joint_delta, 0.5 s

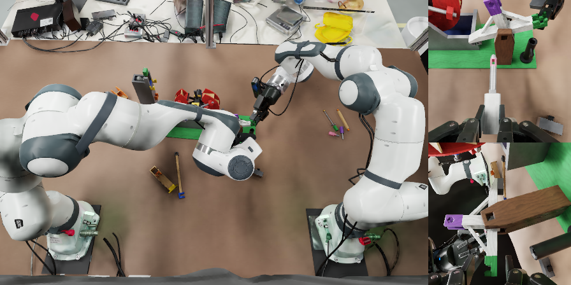R joints 6 48 12 -92 45 77 -40, 394 -188 145, -82 55 -17, -2 -33 -94, 42. L joints -58 28 -22 -107 52 128 -108, 233 -97 142, 49 -3 -87, -7 -100 0, 22. Camera -186 -5 1092, 45 -1 -90, 1 -100 2

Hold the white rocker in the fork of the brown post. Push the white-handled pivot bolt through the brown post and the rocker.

R485522498549491465513499 L497547520555516506521478
